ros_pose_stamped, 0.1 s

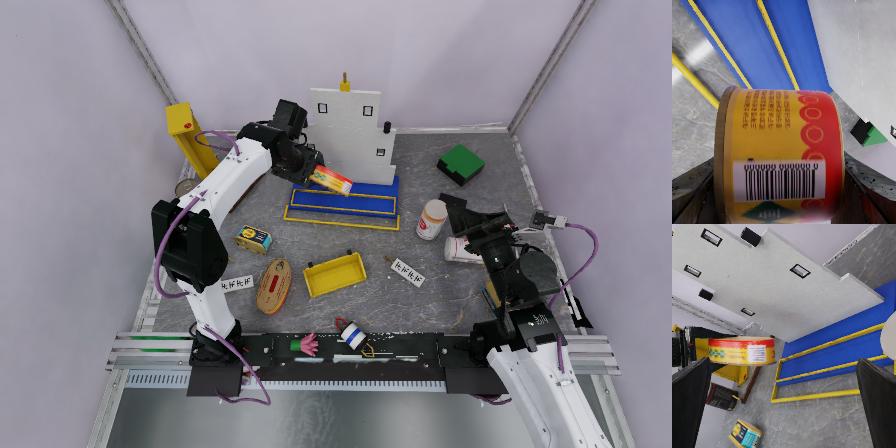R 248 -231 257, 98 17 4, 13 -58 -80, 83. L 416 95 188, 43 -18 -89, 79 -40 46, 43. Camera -108 16 857, 49 3 -87, 1 -100 -3
right_pose: {position: {x: 0.2483, y: -0.2307, z: 0.2568}, orientation: {x: -0.643, y: 0.258, z: -0.613, w: 0.379}}
right_gripper: {position: 0.0832}
left_pose: {position: {x: 0.4161, y: 0.0950, z: 0.1880}, orientation: {x: 0.824, y: 0.513, z: 0.140, w: 0.194}}
left_gripper: {position: 0.0434}

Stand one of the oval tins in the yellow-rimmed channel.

right_pose: {position: {x: 0.2466, y: -0.2342, z: 0.2701}, orientation: {x: -0.617, y: 0.247, z: -0.643, w: 0.381}}
right_gripper: {position: 0.0839}
left_pose: {position: {x: 0.4191, y: 0.1148, z: 0.1656}, orientation: {x: 0.797, y: 0.580, z: -0.033, w: 0.165}}
left_gripper: {position: 0.0000}
